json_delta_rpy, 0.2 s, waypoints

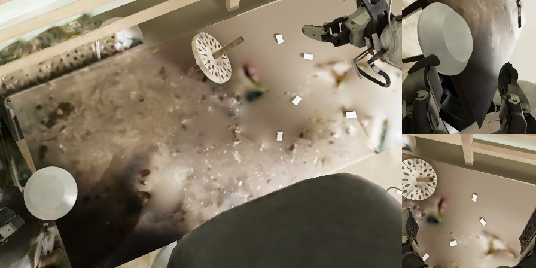R 452 -339 259, 77 24 -59, 27 -96 -4, 120. L 333 396 68, 38 -86 -33, -29 -45 84, 64. Camera 193 21 981, 17 -7 -98, -37 -93 0

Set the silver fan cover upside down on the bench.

{"left": {"position": {"x": -7.3, "y": 14.7, "z": -13.5}, "rotation": {"roll": -10.7, "pitch": 4.5, "yaw": 10.1}, "grip": 0.53}}
